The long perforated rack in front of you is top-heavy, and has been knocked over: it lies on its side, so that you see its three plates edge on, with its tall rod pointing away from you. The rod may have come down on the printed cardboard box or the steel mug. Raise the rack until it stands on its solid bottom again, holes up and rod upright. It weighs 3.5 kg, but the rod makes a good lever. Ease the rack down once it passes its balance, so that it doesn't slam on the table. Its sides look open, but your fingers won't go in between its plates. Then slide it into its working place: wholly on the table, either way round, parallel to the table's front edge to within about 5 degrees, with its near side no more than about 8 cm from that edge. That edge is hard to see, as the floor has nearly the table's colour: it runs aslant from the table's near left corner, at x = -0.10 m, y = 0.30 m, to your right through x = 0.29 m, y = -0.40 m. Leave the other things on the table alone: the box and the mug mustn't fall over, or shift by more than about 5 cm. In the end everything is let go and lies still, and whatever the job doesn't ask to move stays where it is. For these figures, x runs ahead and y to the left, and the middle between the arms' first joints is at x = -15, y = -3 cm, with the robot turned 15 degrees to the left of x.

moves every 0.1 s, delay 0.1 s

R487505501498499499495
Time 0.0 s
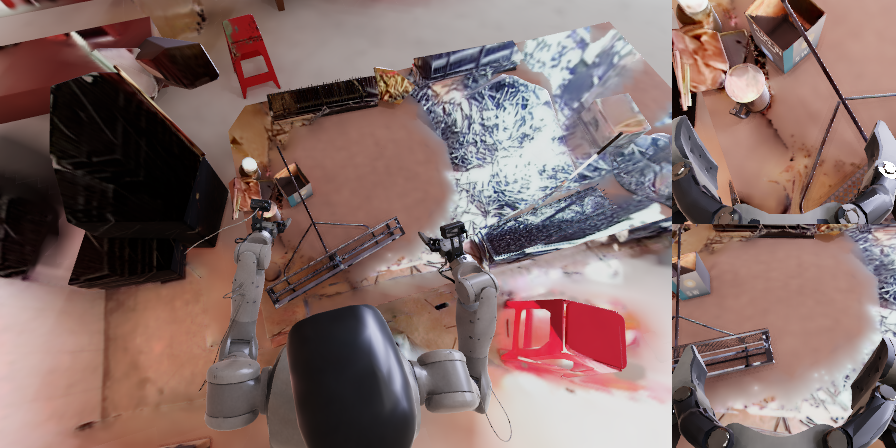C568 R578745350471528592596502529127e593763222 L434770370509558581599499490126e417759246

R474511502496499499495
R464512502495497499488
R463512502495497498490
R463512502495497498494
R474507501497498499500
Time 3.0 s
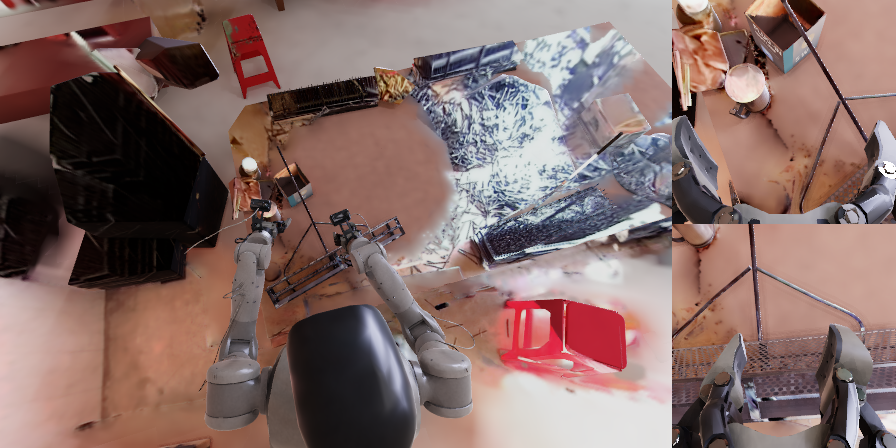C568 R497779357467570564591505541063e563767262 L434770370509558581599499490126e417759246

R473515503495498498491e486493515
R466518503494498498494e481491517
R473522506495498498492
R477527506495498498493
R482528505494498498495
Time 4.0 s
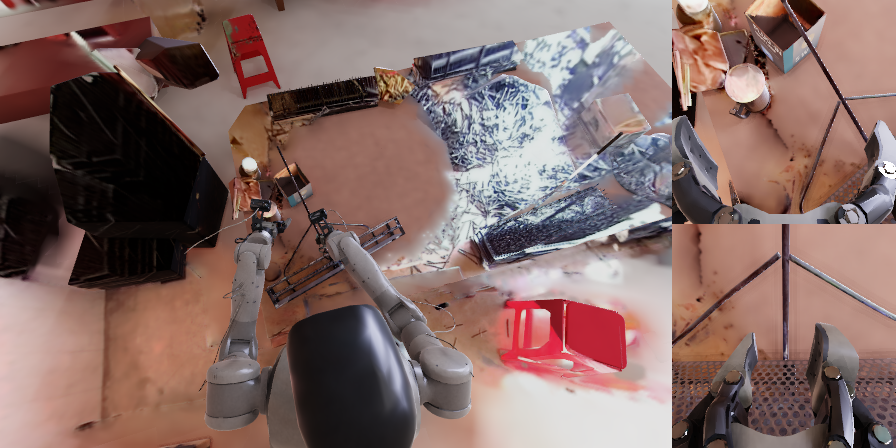C568 R479802362467581548589508546044e549761272 L434770370509558581599499490126e417759246

R496513503498499499495
R496514503
R498511503498500499500
R497508502
R497506502
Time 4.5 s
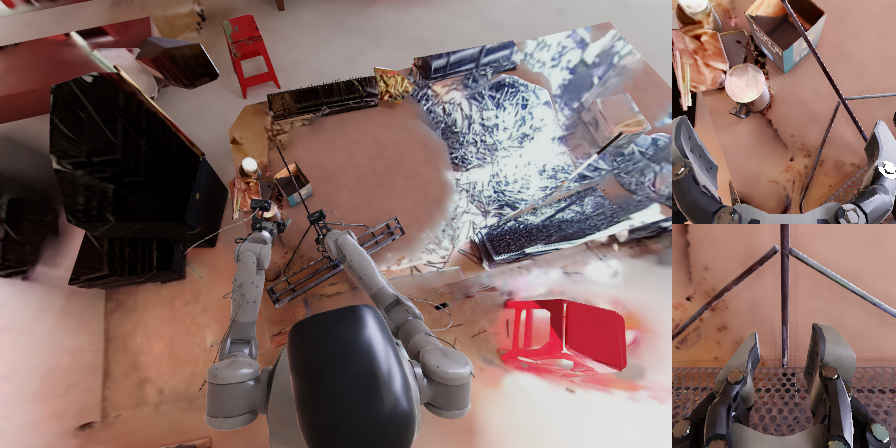C568 R478808364468583545589509546039e547760274 L434770370509558581599499490126e417759246

R498507502499499500500
R498507501
R499505503
R499504502
hold
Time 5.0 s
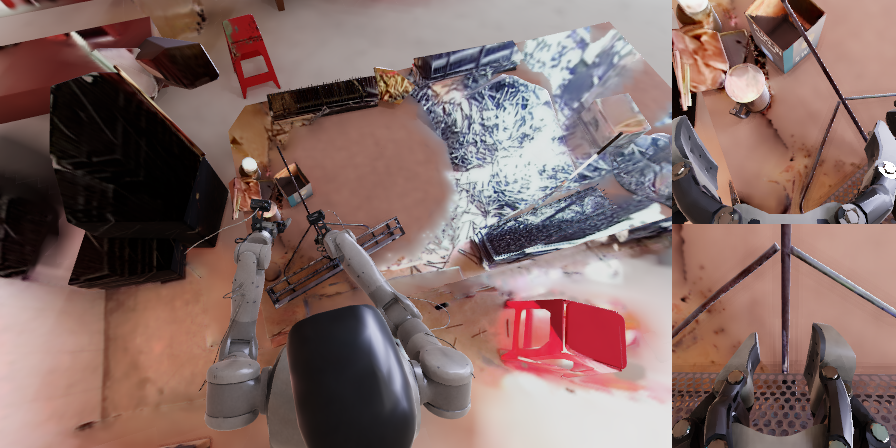C568 R477812364468584544588509546039e545759274 L434770370509558581599499490126e417759246

hold
R499498500
R499498500
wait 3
R497507504
R494514507
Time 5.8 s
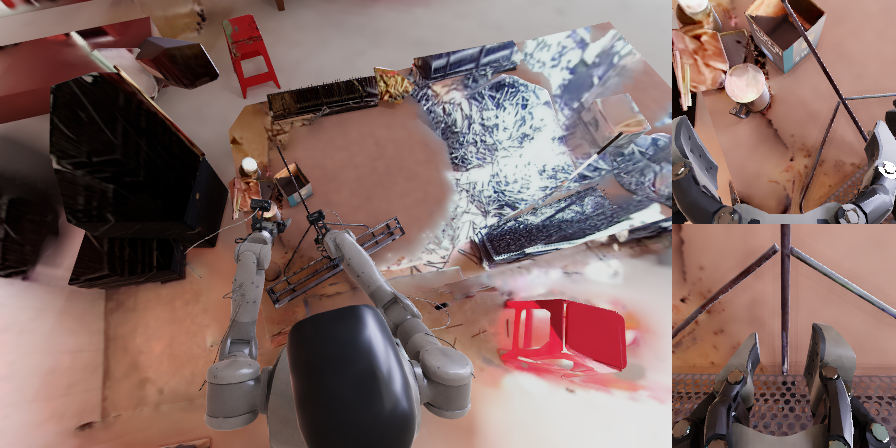C568 R476812365468584544588509546039e544758275 L434770370509558581599499490126e417759246

R492523510
R491527513
R493525511498500499491
R495521509498500499491
R498511506499501500464
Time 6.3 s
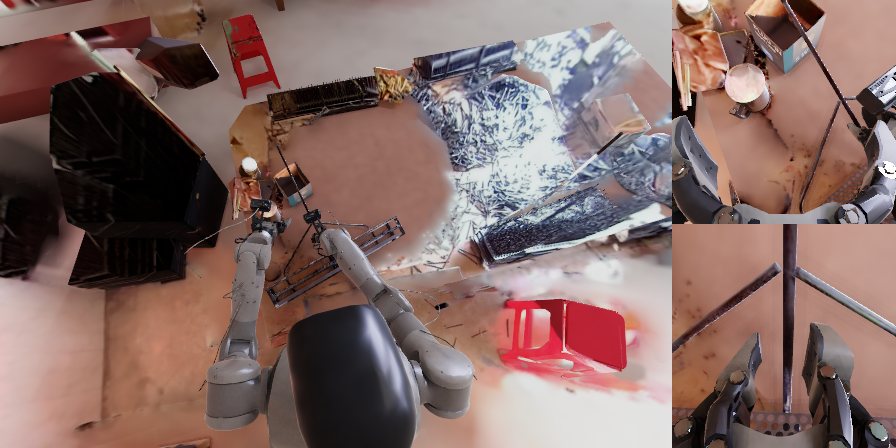C568 R472823370467584544588510547034e537752280 L434770370509558581599499490126e417759246

R501504501500501500469
R501500500500500500483
R498500499500499500492
R498500499500500500491
R498500499500500500492
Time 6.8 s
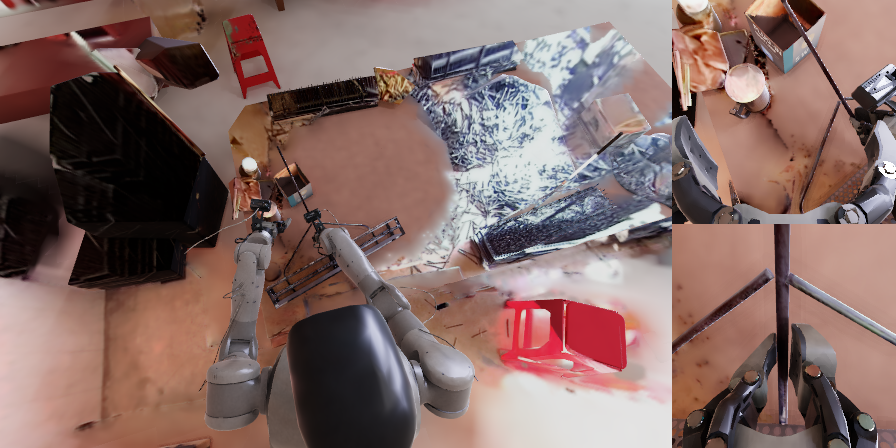C568 R472825371468584544588509546010e535750281 L434770370509558581599499490126e417759246

R499496498502500501491
R499493497504500502491
R500488496506500504491
R501484495508500506491
R504481494510501507491
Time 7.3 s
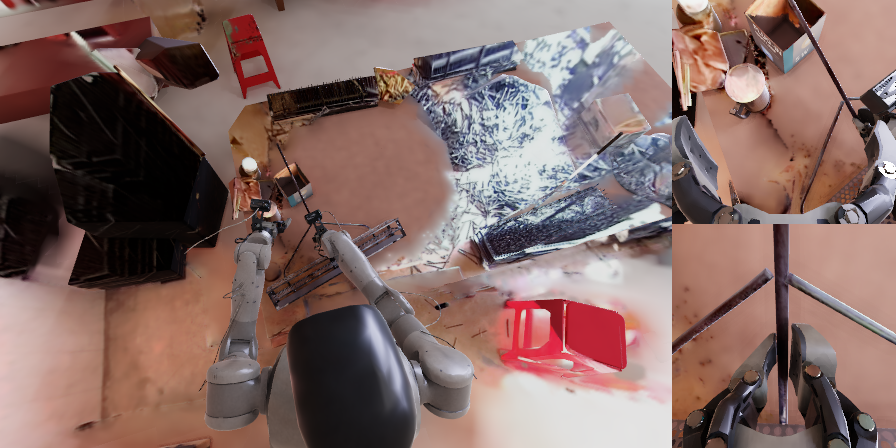C568 R473822371465580550588509546010e540755277 L434770370509558581599499490126e417759246

R507480494510502507491
R509480494509503506491
R511480494509504505491
R512480493509504505491
R512480492508504505491
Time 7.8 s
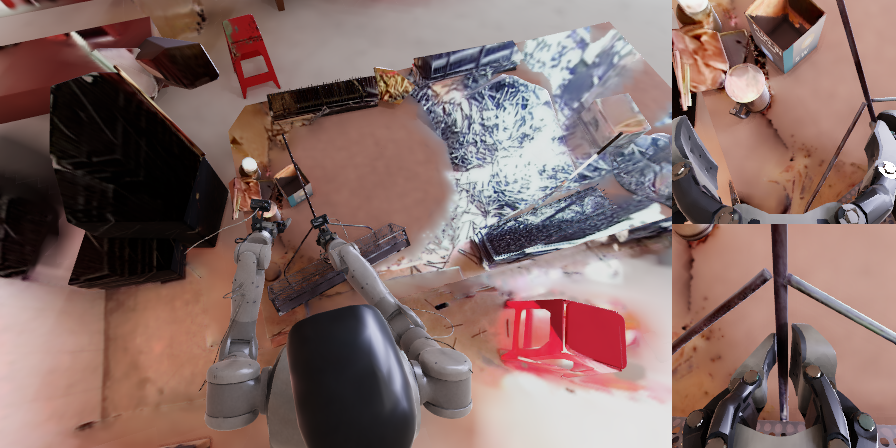C568 R477812367461567563589511544010e549765265 L434770370509558581599499490126e417759246

R513482491507505504491
R514482490507505503491
R513483489506505503491
R513484488506505503491
R512485487507504503491
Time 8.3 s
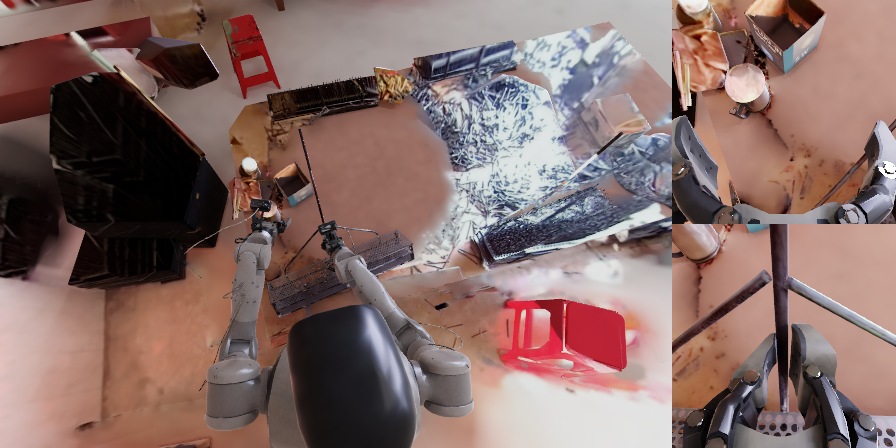C568 R483804362463556574592511537010e556770254 L434770370509558581599499490126e417759246

R512486486507504503491
R510487485507504502492
R509489486506504502492
R506492490504502502492
R504494491504501501492e509501492
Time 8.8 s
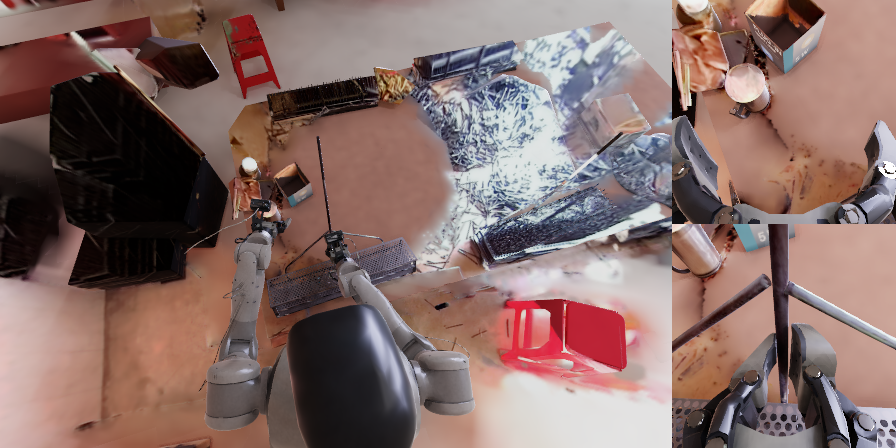C568 R488798355466546582594511532009e561773244 L434770370509558581599499490126e417759246

R504494492504501501492
R503495493503501501492
R503496494503501501492
R502497497
R502497496502501500491
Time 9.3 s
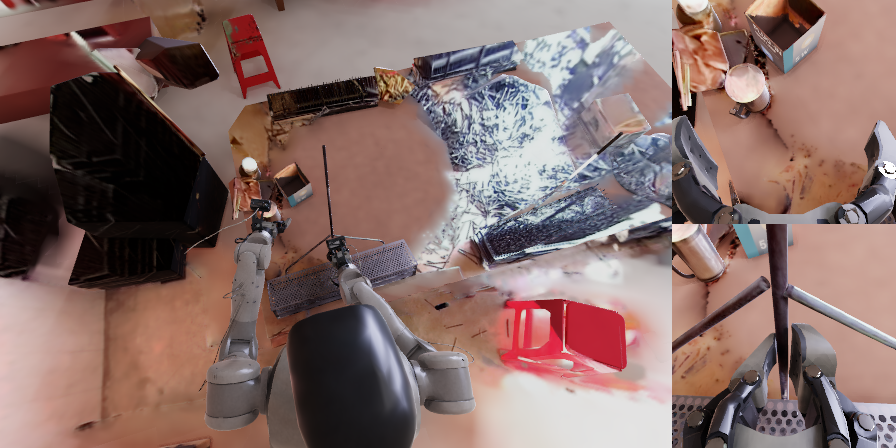C568 R489796351467541585594511532010e564773239 L434770370509558581599499490126e417759246

R503496495503500500491
R503496494503500501491
R502497497
hold
hold
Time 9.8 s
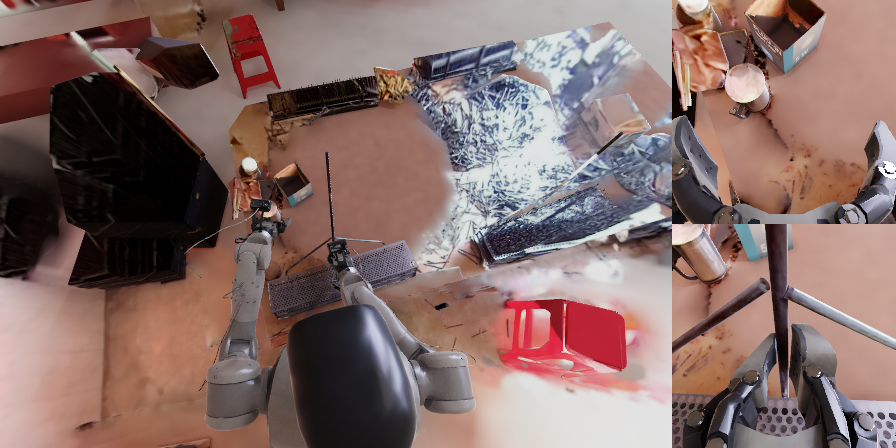C568 R490795349467538586594511532010e565773237 L434770370509558581599499490126e417759246

hold
R503497496503500500491
R504496492506501500491
R506495488507501500491
R507495486507501501492
R505497491505501501492
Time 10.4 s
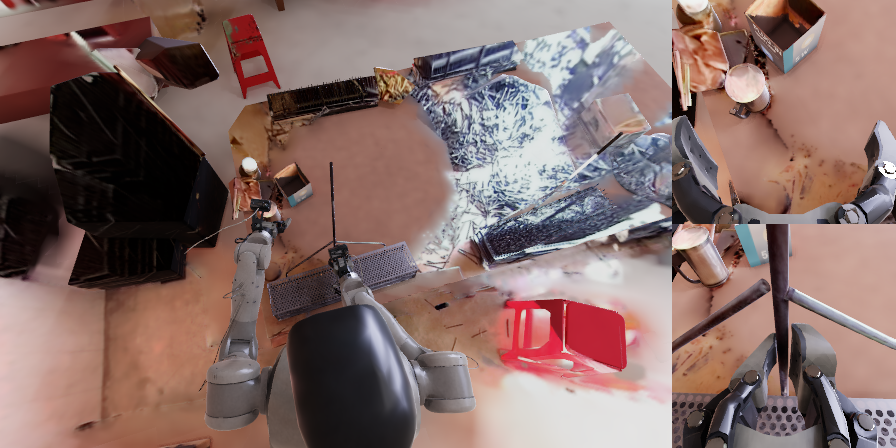C568 R491794345467532589594509532009e567773233 L434770370509558581599499490126e417759246

R505498493504501501491
R506498492504501501492
R505498493503500501492
R505499495503500500491
R505499495503501500491
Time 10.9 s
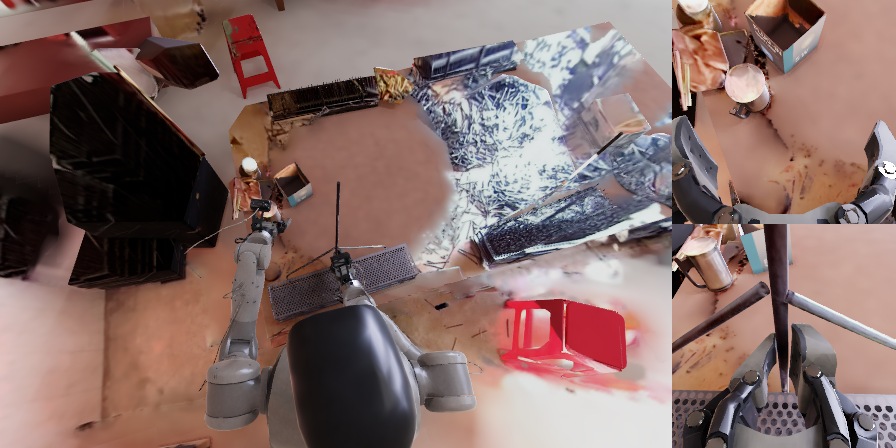C568 R492793340467525591594509532010e570772227 L434770370509558581599499490126e417759246

R504499495503501501491
R504499496503500501491
R504500496503500500491
R504500497
R503500498
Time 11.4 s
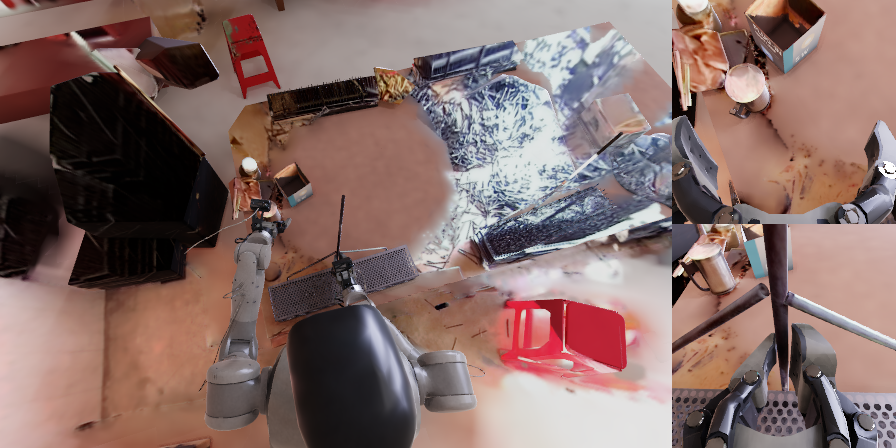C568 R493792337466520592594509532010e571772224 L434770370509558581599499490126e417759246

R503500500
R503500500
R503500500
R503500500
R503500500
R503500500
R502500501
R502500501
R503500500500501500523
R503500500500501500523
R502501501501500499518
hold
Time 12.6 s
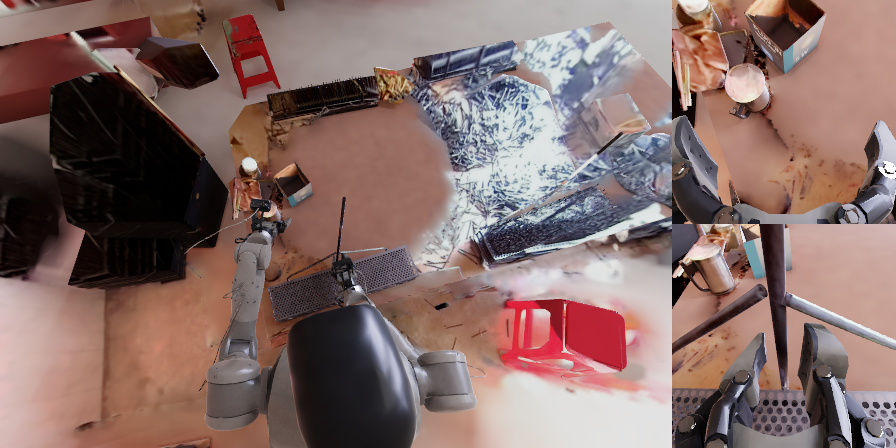C568 R494792337467520592594509532029e571772224 L434770370509558581599499490126e417759246

hold
hold
hold
R503498493
R506496485
R510493475499500500508
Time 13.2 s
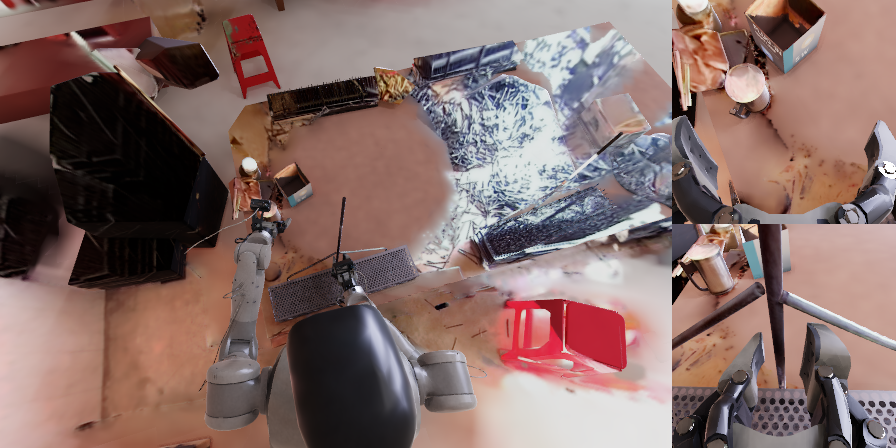C568 R495791336467520592594508532031e573771223 L434770370509558581599499490126e417759246

R512491470499500501508
R516481474500500501522
R519472480500500500518
R522463487500500500530
R523460490500500501522
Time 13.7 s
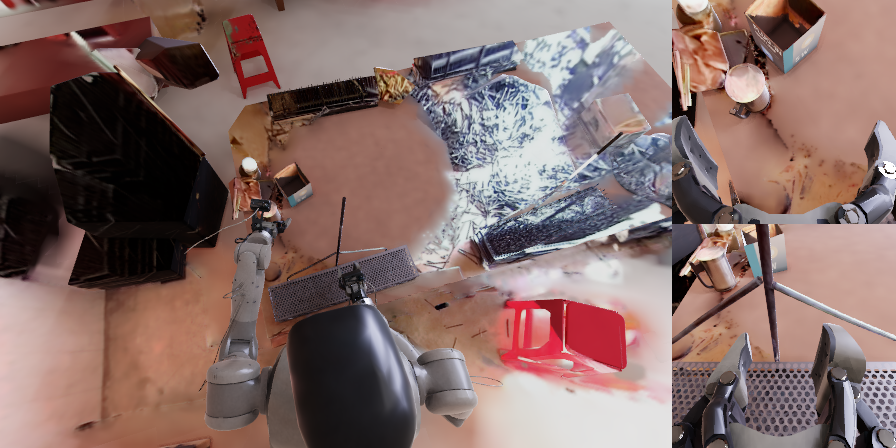C568 R503782324467520592594508532058e583767214 L434770370509558581599499490126e417759246

R514475495500500501513
R504492498
hold
hold
hold
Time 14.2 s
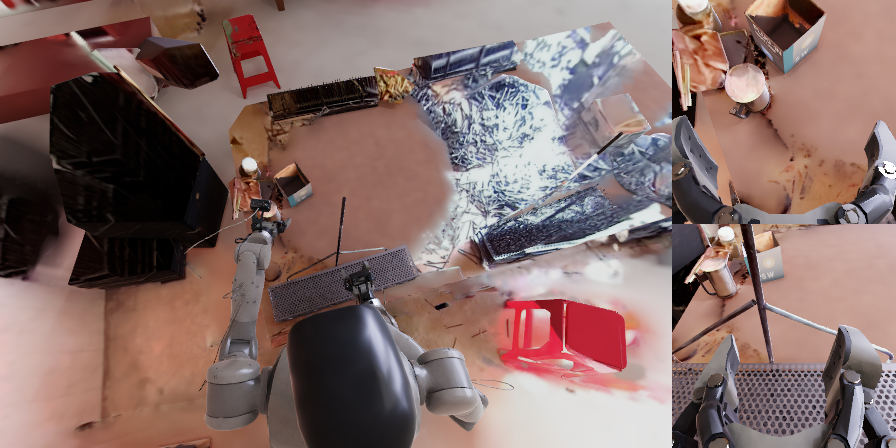C568 R507774323467520592594508532075e588764213 L434770370509558581599499490126e417759246

hold
hold
hold
hold
hold
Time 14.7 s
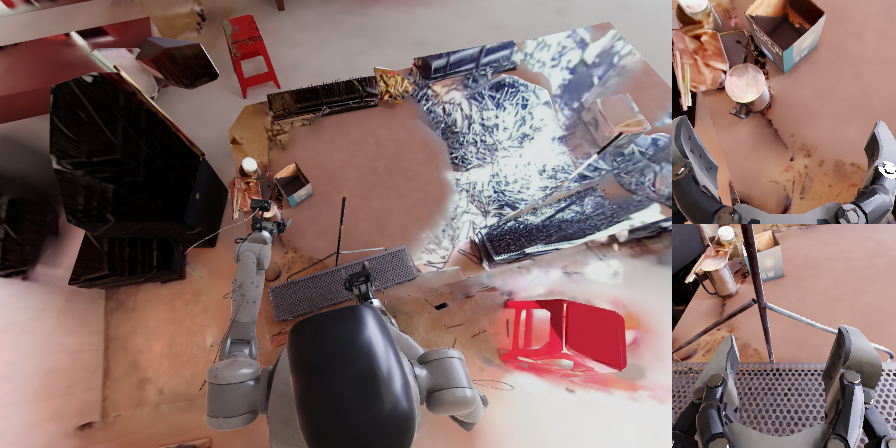C568 R507774323467520592594509532075e588764212 L434770370509558581599499490126e417759246

hold
hold
hold
hold
hold
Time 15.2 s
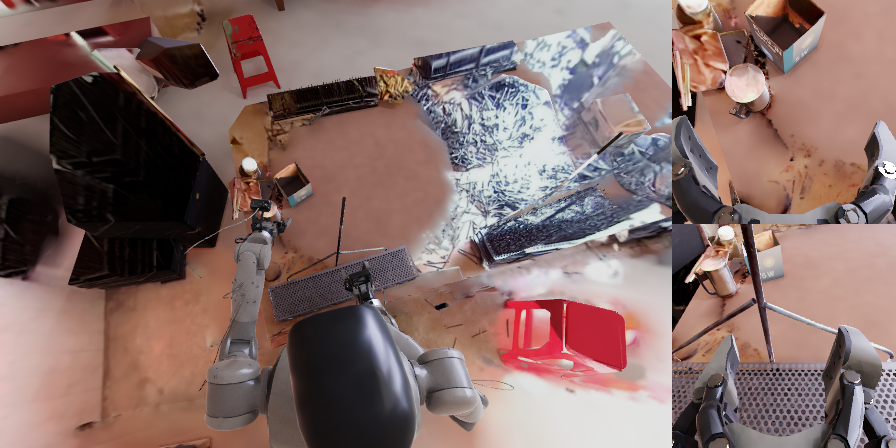C568 R507774323467520592594509532075e588764212 L434770370509558581599499490126e417759246

done
